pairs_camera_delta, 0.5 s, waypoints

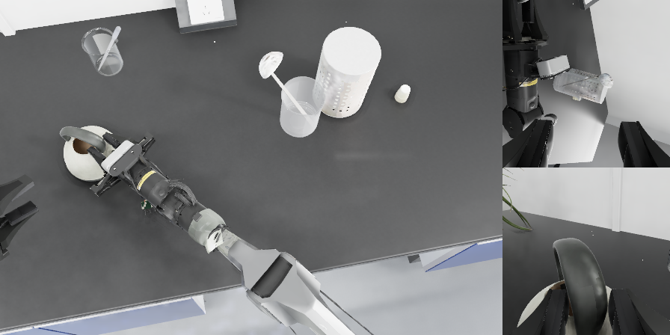R -311 -45 993, -77 -54 32, 63 -72 30, 25. L -348 46 738, 58 -55 60, 11 -68 -73, 42. Camera 990, 0 -39 -92

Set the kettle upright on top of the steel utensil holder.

R: position x=+39 y=-37 z=-73 rotation rx=+1.3 ry=-0.7 rz=+2.9 grip=-25 | L: position x=+0 y=+0 z=+0 rotation rx=+0.0 ry=+0.1 rz=+0.0 grip=+1
